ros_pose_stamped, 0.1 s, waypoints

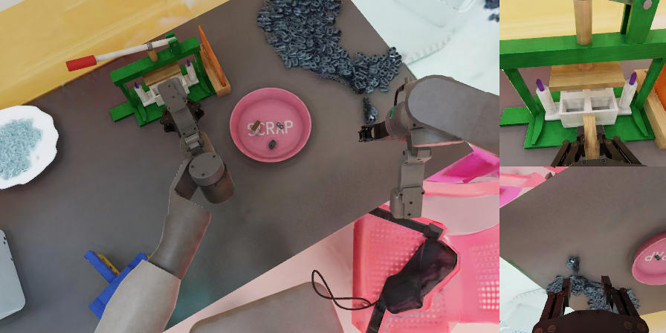R 389 -332 132, 27 -8 -96, 25 97 -1, 39. L 636 6 40, 90 10 -42, 11 -99 0, 15. Camera 168 -52 855, 32 -5 -95, -32 -95 -6
right_pose: {position: {x: 0.3886, y: -0.3319, z: 0.1321}, orientation: {x: 0.123, y: 0.982, z: -0.024, w: 0.142}}
right_gripper: {position: 0.0393}
left_pose: {position: {x: 0.6356, y: 0.0058, z: 0.0400}, orientation: {x: -0.842, y: -0.048, z: -0.537, w: 0.030}}
left_gripper: {position: 0.0149}

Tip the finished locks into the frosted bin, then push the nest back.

right_pose: {position: {x: 0.3885, y: -0.3311, z: 0.1319}, orientation: {x: 0.128, y: 0.981, z: -0.021, w: 0.141}}
right_gripper: {position: 0.0398}
left_pose: {position: {x: 0.6367, y: 0.0060, z: 0.0407}, orientation: {x: -0.842, y: -0.052, z: -0.537, w: 0.025}}
left_gripper: {position: 0.0365}
